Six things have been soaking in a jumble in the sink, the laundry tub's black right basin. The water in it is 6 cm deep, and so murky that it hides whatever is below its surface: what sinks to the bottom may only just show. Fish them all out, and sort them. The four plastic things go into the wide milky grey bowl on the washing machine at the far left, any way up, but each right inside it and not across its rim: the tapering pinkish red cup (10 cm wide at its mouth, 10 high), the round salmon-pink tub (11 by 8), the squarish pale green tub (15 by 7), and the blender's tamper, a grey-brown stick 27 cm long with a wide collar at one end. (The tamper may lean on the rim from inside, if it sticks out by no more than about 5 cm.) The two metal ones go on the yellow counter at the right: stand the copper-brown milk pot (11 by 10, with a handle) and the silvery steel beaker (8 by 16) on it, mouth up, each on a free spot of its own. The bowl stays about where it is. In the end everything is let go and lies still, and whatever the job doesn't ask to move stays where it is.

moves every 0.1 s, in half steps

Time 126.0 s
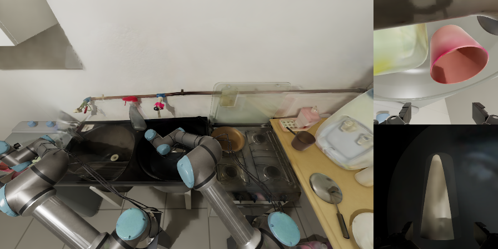C549 R456771419528594521488525404087 L200710378430565530448483416087

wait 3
R502508506
R503518514
R505524518
R508532519
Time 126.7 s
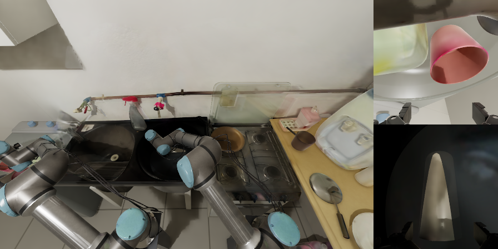C549 R456773420528594521488525404087 L200710378430565530448483416087

R512538519
R513542517
R513544515
R515546515
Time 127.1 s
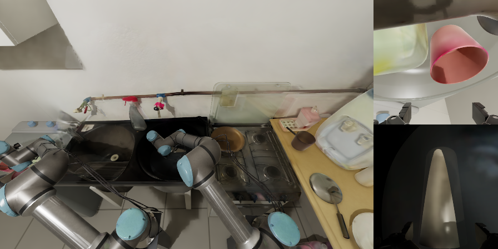C549 R457777421528594521488525404087 L200710378430565530448483416087

R513544513
R513540513
R513538511
R511530509
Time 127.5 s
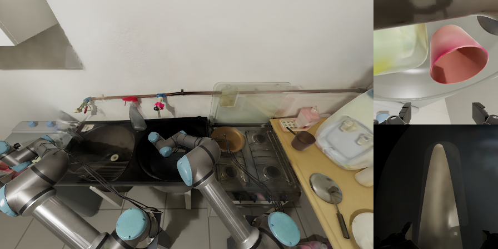C549 R459783423528594521488525404087 L200710378430565530448483416087

R509526509
R507520507
R504514506
R504510506
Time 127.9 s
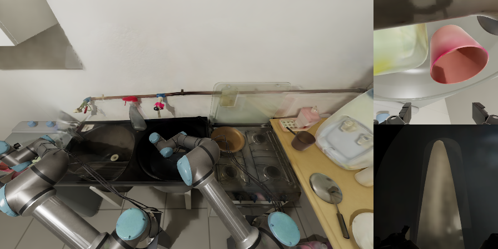C549 R459785423528594521488525404087 L200710378430565530448483416087

R504508504
R502504504502500500460
R502502504500500500460
R502502504500500500460
